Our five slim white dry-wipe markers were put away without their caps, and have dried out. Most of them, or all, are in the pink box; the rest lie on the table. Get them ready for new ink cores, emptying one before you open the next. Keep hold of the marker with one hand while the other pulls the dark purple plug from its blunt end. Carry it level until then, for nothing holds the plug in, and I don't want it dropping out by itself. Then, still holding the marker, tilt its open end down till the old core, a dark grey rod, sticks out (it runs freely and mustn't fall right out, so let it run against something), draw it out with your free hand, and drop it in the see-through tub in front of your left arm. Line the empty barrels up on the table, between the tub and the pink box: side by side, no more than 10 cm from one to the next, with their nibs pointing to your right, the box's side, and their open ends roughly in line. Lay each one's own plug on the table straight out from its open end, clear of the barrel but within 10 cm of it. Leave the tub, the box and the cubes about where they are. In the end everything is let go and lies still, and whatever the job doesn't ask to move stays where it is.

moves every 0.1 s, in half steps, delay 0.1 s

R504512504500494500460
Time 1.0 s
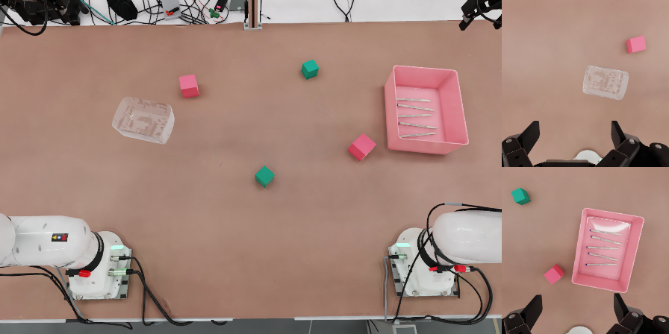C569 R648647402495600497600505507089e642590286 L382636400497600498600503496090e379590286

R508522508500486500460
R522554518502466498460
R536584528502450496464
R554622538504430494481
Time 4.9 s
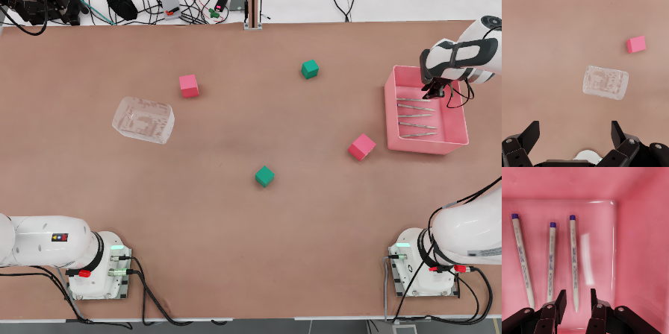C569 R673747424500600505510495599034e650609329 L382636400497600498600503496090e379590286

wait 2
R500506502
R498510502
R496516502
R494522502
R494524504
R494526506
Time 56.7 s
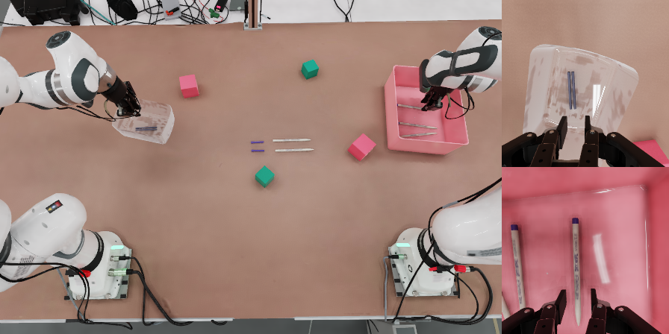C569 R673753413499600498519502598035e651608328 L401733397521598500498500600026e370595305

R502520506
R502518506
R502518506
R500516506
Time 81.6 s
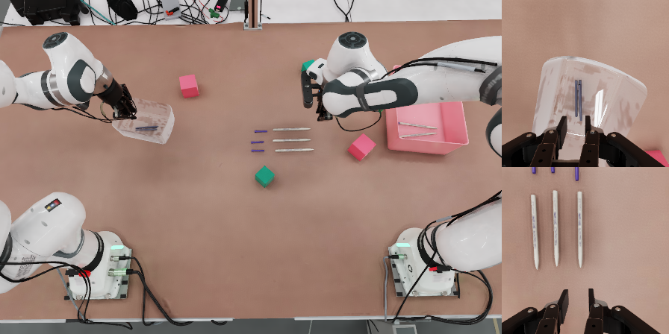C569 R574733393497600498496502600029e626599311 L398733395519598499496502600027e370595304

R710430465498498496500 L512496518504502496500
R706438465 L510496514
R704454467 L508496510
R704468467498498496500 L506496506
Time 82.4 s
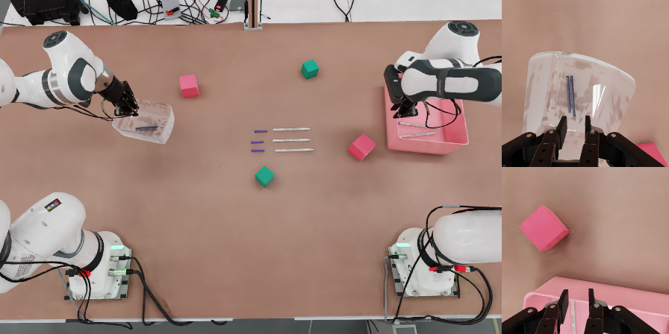C569 R636725389498600496495504600029e640591292 L399733397521598500498500600027e368596305

R682508477496498496500
R660528479496496494500 L498500496
R606578483496496494500
R564622492496496494500
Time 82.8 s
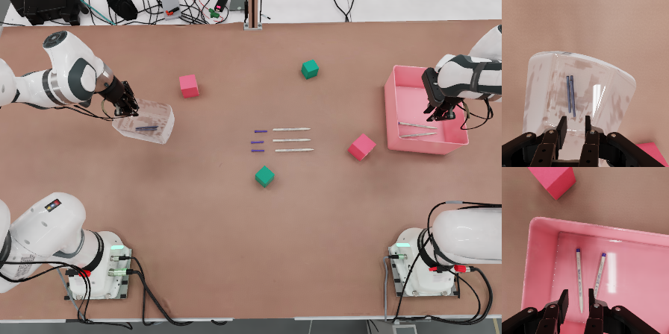C569 R661727386497600496495504600029e645592295 L399733397521598500498500600027e368596305

R530634498496496494500
R514630502496496494500
R512590504496496494500
R508554508
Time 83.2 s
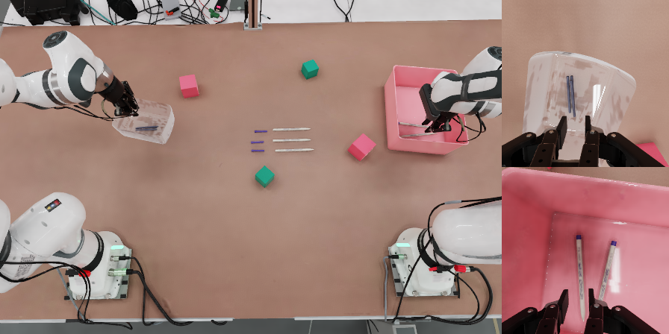C569 R664747384498600495494505600029e647595305 L399733397521598500498500600027e368596305

R506518510
R506498514
R506490514
R506490514
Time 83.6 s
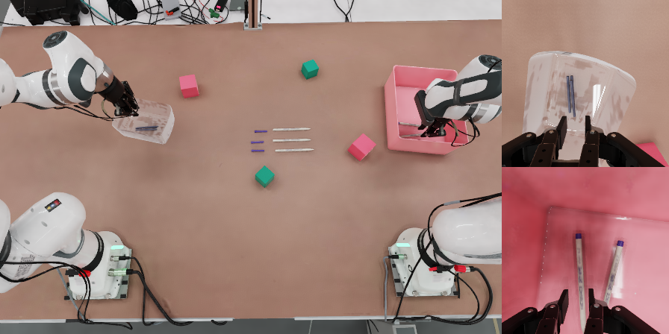C569 R664750384499600494494506600029e647597310 L399733397521598500498500600027e368596305

R506492512
R506492510
R504494508
R504496504
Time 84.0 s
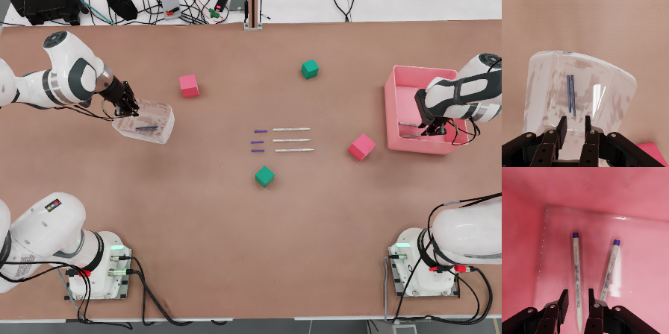C569 R664749385500600495493505600029e647597310 L399733397522598500497500600027e368596305

hold
hold
R502500496
hold
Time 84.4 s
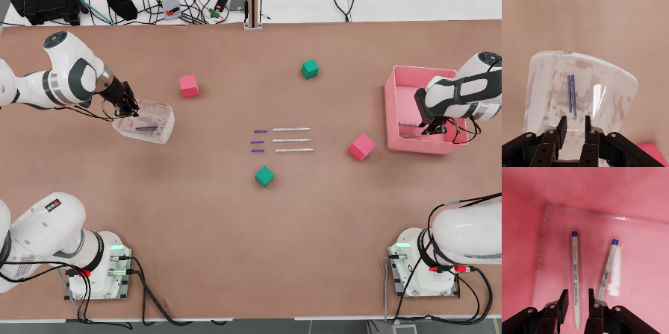C569 R665749386500600494492506600029e647597310 L399733397522598500497501600027e368596305

hold
hold
hold
hold
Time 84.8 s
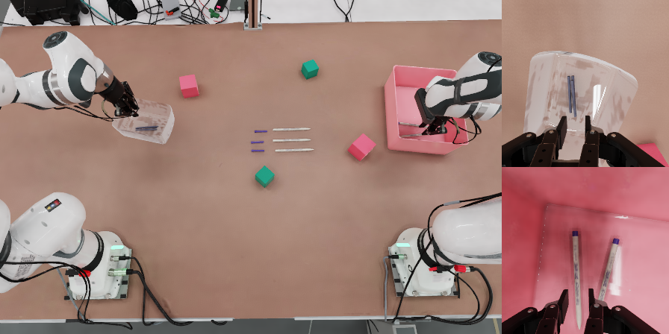C569 R665749385500600494493506600029e647597310 L399733397521598500497500600027e369596305

hold
hold
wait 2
R506500502502500502505
R514500502504500502505
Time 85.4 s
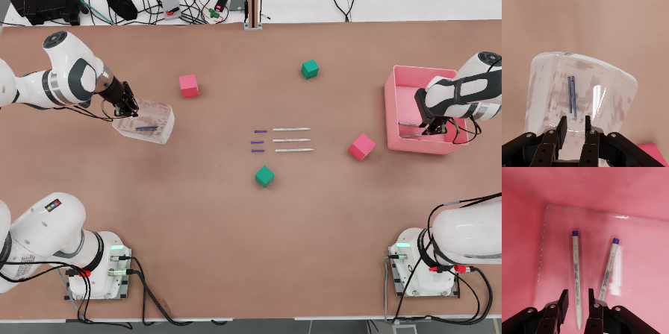C569 R665749385500600494493506600029e647597310 L399733397521598500497500600027e369596305

R524500504508498502505
R530500506512496502500
R526500506512496502500
R518502500510496502500
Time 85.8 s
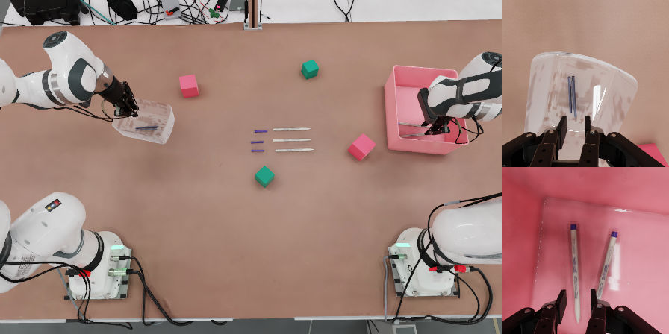C569 R668748386501600496493504600034e648597310 L399733397521598500497500600027e369596305

R508504496506498504500
R500504494506498504500
R498504494504498504500
R498504494504498504500
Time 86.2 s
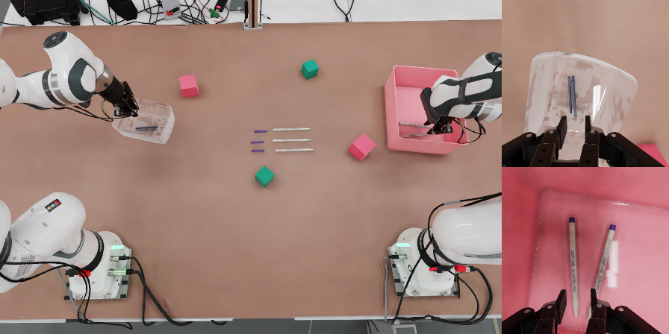C569 R669749387501600497492503600034e648597310 L399733397521598500497500600027e369596305

R498504494
hold
hold
R496498502
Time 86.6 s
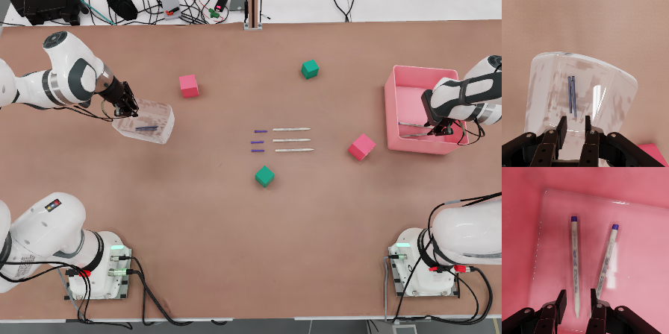C569 R670749386500600499492501600034e649597310 L399733397521598500497500600027e369596305

R496496502
R498496502
R500496502
R500496500
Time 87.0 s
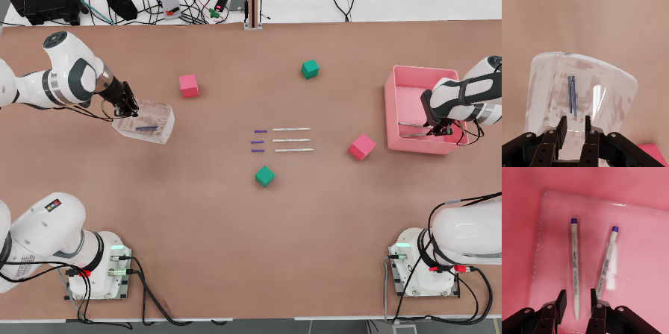C569 R669749386499600499492501600034e649597310 L399733397521598500497500600027e369596305

R502496500
R502496500
R500496500
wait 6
R498504498
R494508498
R492514498
R488518498
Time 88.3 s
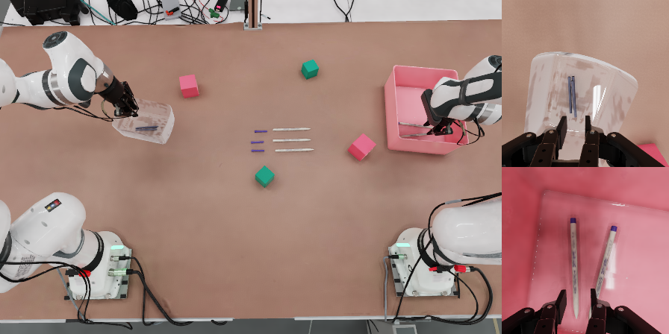C569 R669749386499600499491501600034e648597310 L399733397521598500497500600027e369596305

R488520498
R488524500
R490528502
R490530506
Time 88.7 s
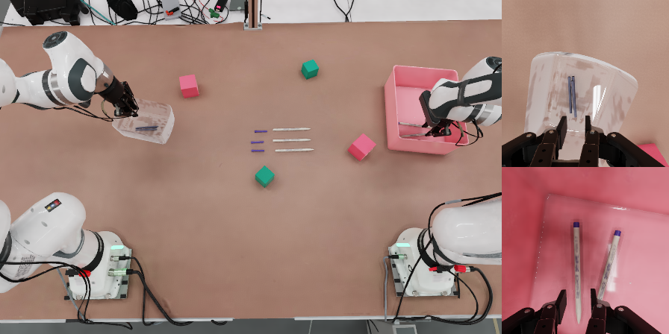C569 R667750385499600498491501600034e648597310 L399733397521598500497500600027e369596305

R490532506
R490536508
R490534508
R492534508
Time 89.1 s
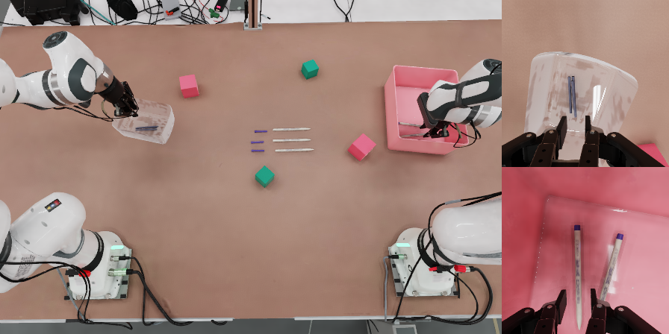C569 R666752385499600499490501600034e648597311 L399733397521598500497500600027e369596305

R494532508
R496532508
R496532508
R496532510
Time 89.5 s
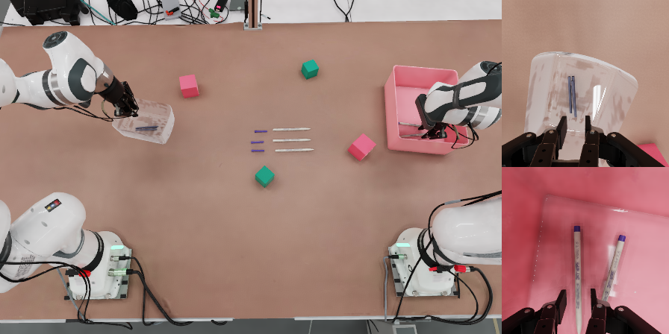C569 R666754384499600499490501600034e649598313 L399733397521598500497500600027e369596305

R496532510
R496534510
R498534510
R498534510
